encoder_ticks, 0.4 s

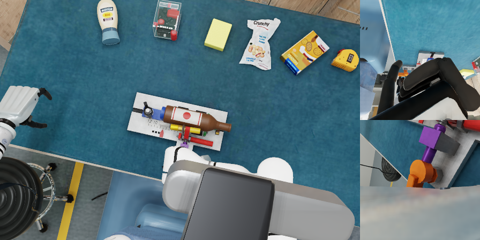R joints 89 -109 48 -81 69 97 -30, 238 -3 60, -9 71 -69, 34 -63 -69, 0, tips -28 93 128, -33 108 127, -30 80 72, -46 83 67, -64 89 60. L joints 12 -47 -49 -113 72 23 12, 322 417 190, 6 -57 -82, 99 11 0, 70, tips 36 60 138, 39 143 136, 32 81 71, 49 85 65, 65 90 57. Camera 194 1 1125, 19 4 -98, 20 -98 0
3060,806,2599,1122,2827,3153,1708,0,-28,93,128,-33,108,127,-30,80,72,-46,83,67,-64,89,60,2190,1508,1493,767,2866,2312,2186,70,36,60,138,39,143,136,32,81,71,49,85,65,65,90,57

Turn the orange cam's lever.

3067,800,2604,1126,2831,3151,1712,0,-28,93,128,-33,108,127,-30,80,72,-46,83,67,-64,89,60,2190,1508,1493,767,2866,2312,2186,76,36,60,138,39,142,136,32,81,71,49,85,65,65,90,57
